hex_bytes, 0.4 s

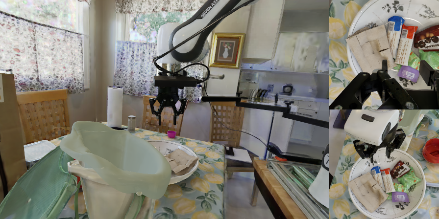R 25 184 631, 7 100 0, -99 6 -13, 54. Camera 408, 2 21 98, 100 -8 0

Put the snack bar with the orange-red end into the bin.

72F8ADAB281A80D8F9639
